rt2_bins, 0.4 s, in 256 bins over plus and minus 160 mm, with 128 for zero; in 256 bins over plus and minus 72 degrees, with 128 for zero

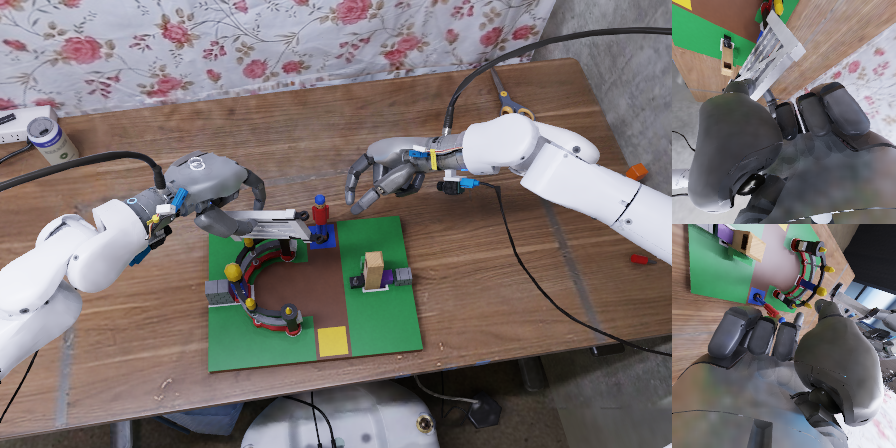R 527 -65 269, -49 59 -64, -82 -8 56, 24, tips -67 -148 224, -63 -180 226, -24 -140 128, -9 -151 127, 10 -155 115. L 517 93 296, -8 -29 -95, 94 -33 2, 11, tips -62 162 205, -62 182 206, -31 151 116, -11 156 108, 6 158 101. Camera 112 38 1037, 45 -8 -89, -17 -98 0

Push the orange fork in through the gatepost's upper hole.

0 128 128 129 128 128 128 183 128 128 128 128 128 128 128 128 128 128 128 128 128 128 128 117 97 71 151 123 146 255 128 128 128 128 128 128 128 128 128 128 128 128 128 128 128
